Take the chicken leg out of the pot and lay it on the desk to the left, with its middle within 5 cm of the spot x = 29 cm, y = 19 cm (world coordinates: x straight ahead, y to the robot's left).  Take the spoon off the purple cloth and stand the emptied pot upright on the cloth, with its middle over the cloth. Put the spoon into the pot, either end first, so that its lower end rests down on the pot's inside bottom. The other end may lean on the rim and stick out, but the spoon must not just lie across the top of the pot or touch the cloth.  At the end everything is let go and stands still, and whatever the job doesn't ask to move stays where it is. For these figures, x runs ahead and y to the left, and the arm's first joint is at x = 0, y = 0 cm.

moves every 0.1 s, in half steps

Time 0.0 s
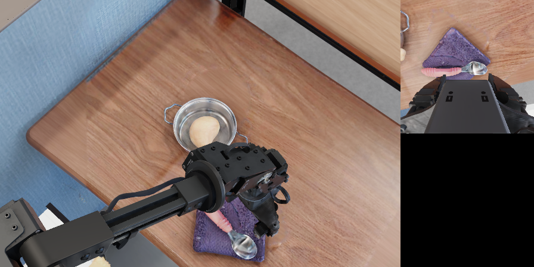C566 R516683308502600498441503581050

R494506516500484500500
R488510528500468500500
R481514538499460502500
R481516538499460502500
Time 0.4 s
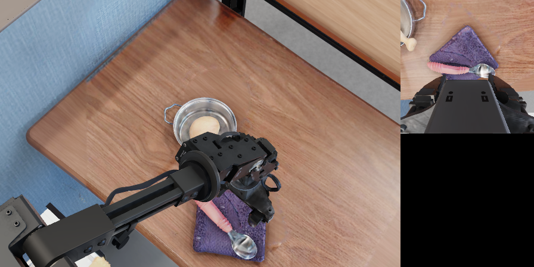C566 R513685313501600497426502567050

R483518539500460502500
R484514541500460500500
R484514543500460500500
R484514543502458500500
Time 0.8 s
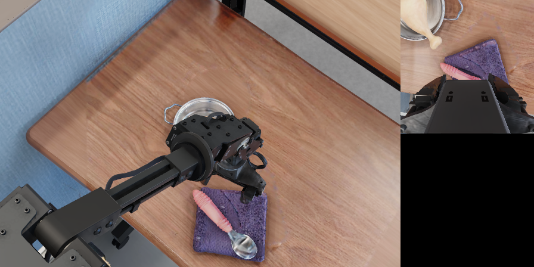C566 R509688320500600498410501543050

R484514541500460502500
R484514541500460502500
R486514541500464500500
R488514534500470500500
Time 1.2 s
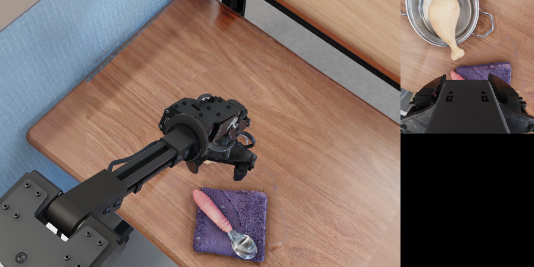C566 R506690327499600498402500517050

R490510527502474500500
R496506516502486500500
R498504515500490500500
R498506515500488500500
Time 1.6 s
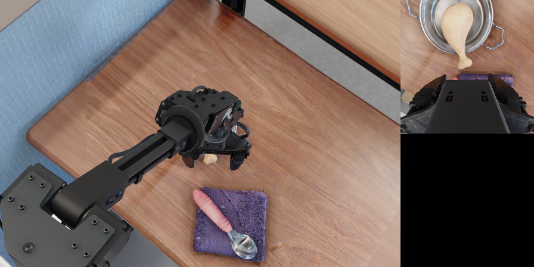C566 R505692330499600498400499506050

R496506516500486500500
R496506516500486500500
R496506517502486500500
R498506515502488500500
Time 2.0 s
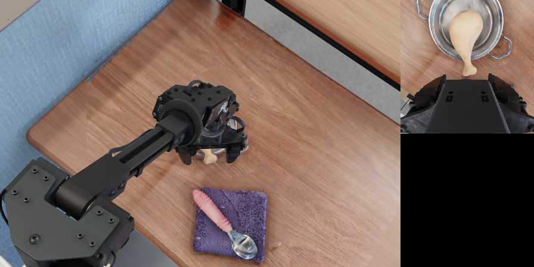C566 R503693332499600498400499496050

R501502510502494500500
R501502506
R503500503
R503500503
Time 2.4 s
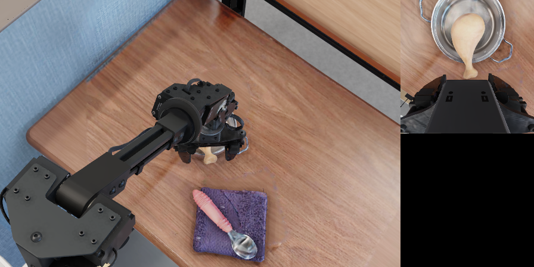C566 R503693333499600499400499494050

R503500503
R503500503
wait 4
R502512500500500500490
R501522498500500500490
R500526494498500500494
R500524492
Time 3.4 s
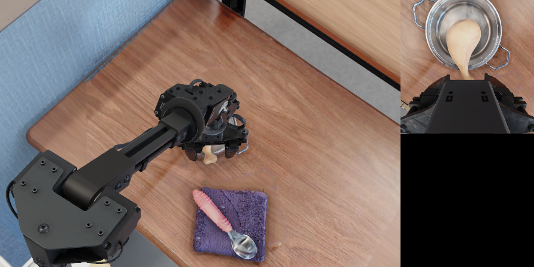C566 R504696335501600501400501494040

R499522490
R499520490
R497520488
R497520488
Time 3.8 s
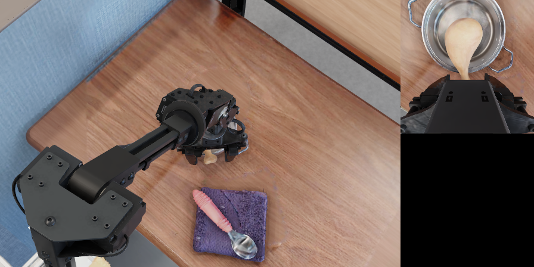C566 R504699335501600501400501493040

R498516490
R498510492
R498506492
R498504492
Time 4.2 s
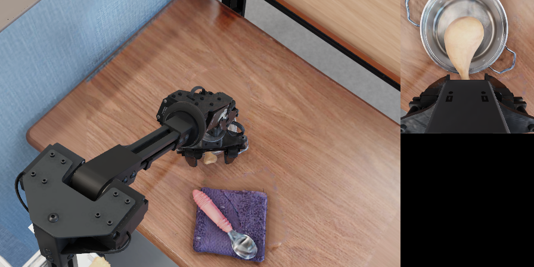C566 R504700334500600500400500493040

R498504492
R499504494
R501502496
hold
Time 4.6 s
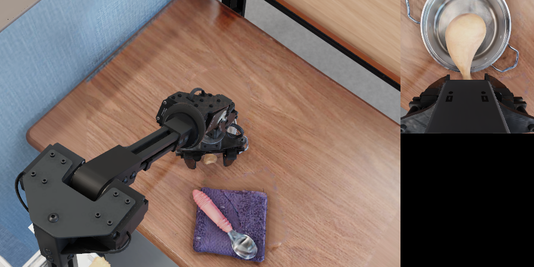C566 R504700334500600500400500493040

hold
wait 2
R500500500500500500460
R500500500500500500460
R500500500500500500474
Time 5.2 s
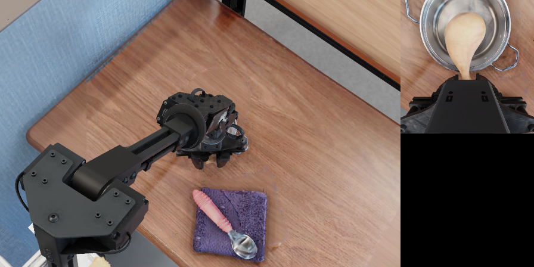C566 R504700333500600500400500493020

R500500500500500500481
R500500500500500500481
R500500500500500500481
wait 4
R500470500
R498440500
R476436512508504500490
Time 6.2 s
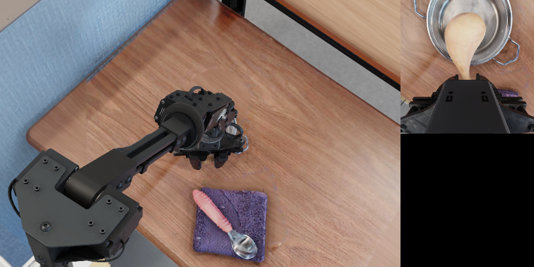C566 R503696333499600499400499494020

R455442528518508498490
R443454529518506499490
R434472531516502500490
R427488529516504500490
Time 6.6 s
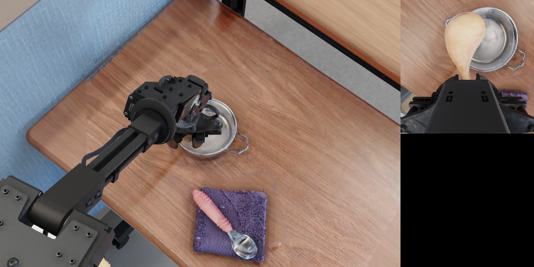C566 R493689337499600510400499500020

R421494530516502500490
R442492523513500501490
R444502522513500501490
R437510526515504500490
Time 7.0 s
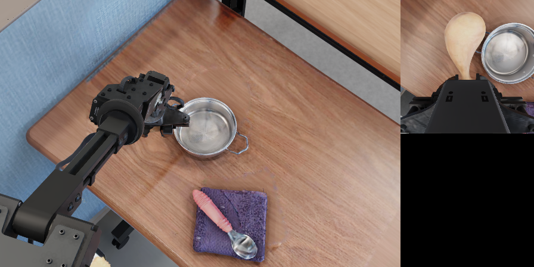C566 R483690342500598519400499505020

R422514528515504502490
R447506518511498501490
R473524507508498500490
R489542505510502499490
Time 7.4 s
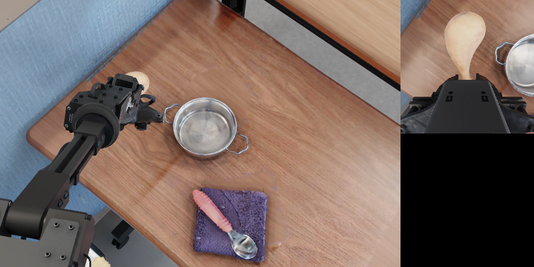C566 R475694346500596528400498507020

R491548498506504500490
R491540498504502501490
R492528500505502503490
R494524500
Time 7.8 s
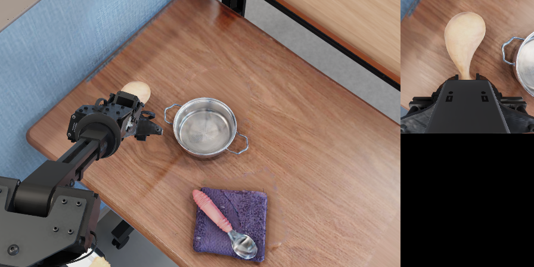C566 R474701346500595532401496511020

R494520500
R494516501502500500490
R494514501
R494516500
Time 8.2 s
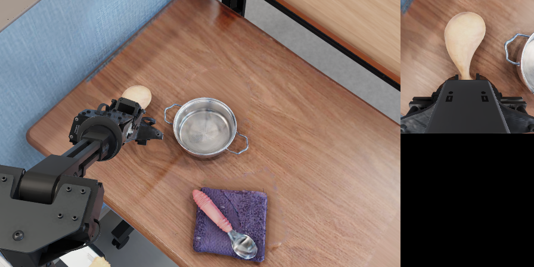C566 R474704346501594534401496511020

R494516500
R494512501
R494506501
R494502501
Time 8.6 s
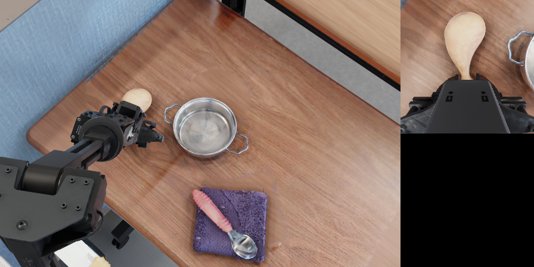C566 R474706346500594533401496512020

R494500501
R494500501
R494500501
R494500501
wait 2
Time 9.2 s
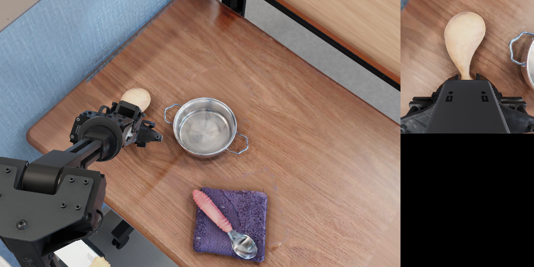C566 R474706346500594534401496511020

hold
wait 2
R500500500500500500517
R500500498500500500517
R500500500500500500514
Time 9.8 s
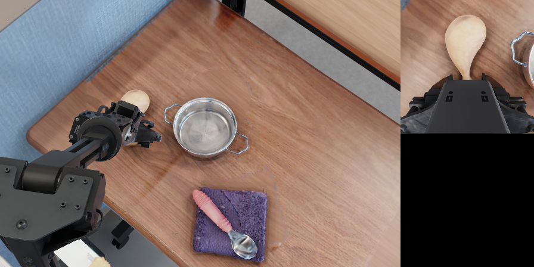C566 R473706346500594533401496510034

hold
hold
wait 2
R505466497500496500500
R510434491498492499500
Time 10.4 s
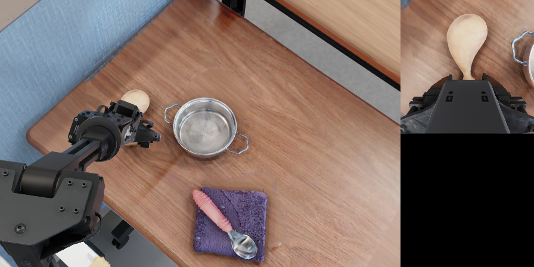C566 R473704345499595532400496508035

R528434479495480495500
R547452467492470494500
R560472460490470494500
R563484457490472494500
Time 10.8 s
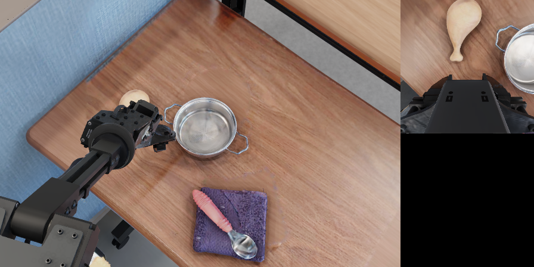C566 R480697337496597523402500482035

R564490453490472492500
R562492451488472493500
R561492449488472493500
R563494447488472493500
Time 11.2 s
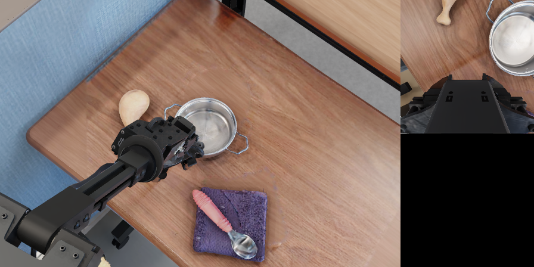C566 R491697328495599514409501459035

R541494467493486496500
R536494472493490496500
R537496468490480494500
R539496467492482494500
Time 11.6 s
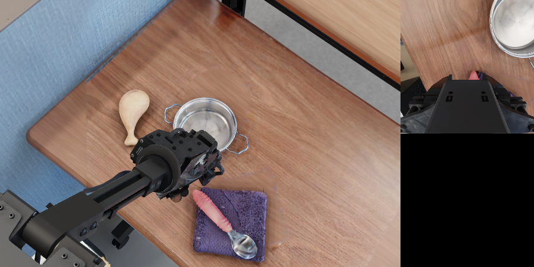C566 R497697322497600507416501446035

R528494481495492497500
R523496484495494497500
R525498483497490497500
R525500483495490497500
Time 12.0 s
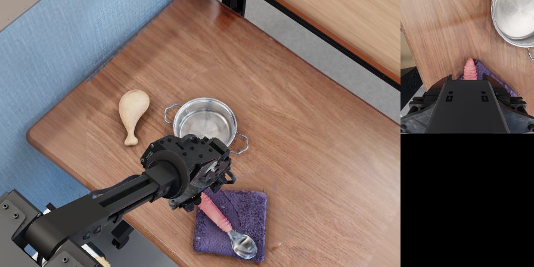C566 R501696318498600505420501440035

R521502484495494497500
R517500487495494497500
R517500487495492497500
R517500487498494499500
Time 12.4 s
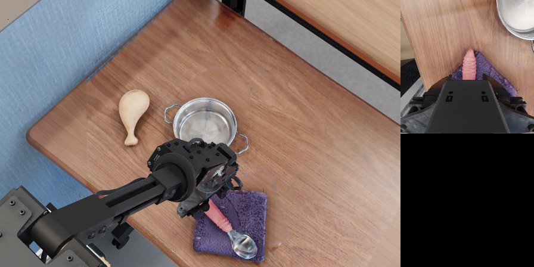C566 R503697316499600502424501435035

R515500488498494499500
R513498493
R509498496
R508498498
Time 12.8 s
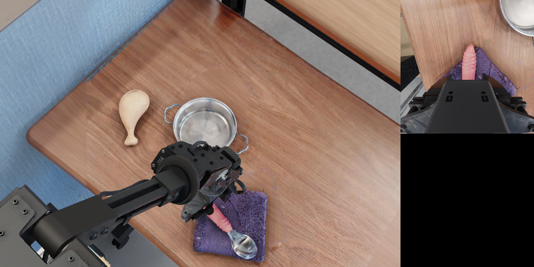C566 R504697315499600502425500434035

R508498498
R508498498
R506498499
R504498499
R502498500
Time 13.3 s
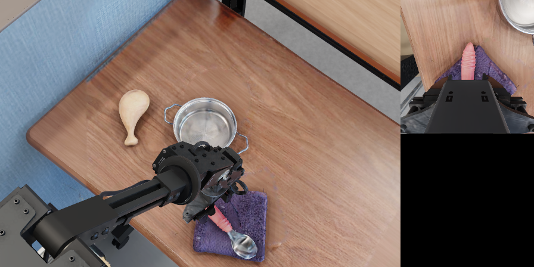C566 R505697315499600502425501434035

hold
hold
hold
R500512500
R498522500
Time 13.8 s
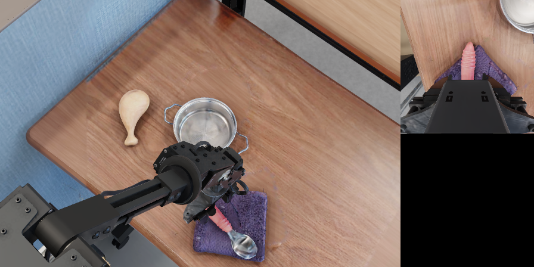C566 R505698315499600501425500434035

R498526499
R498524499
R496522499
R493520498498502500500
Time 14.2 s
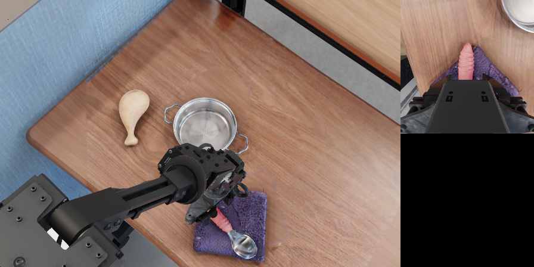C566 R505701315499600501425500434035

R493520498
R493520498
R493516498
R493510498
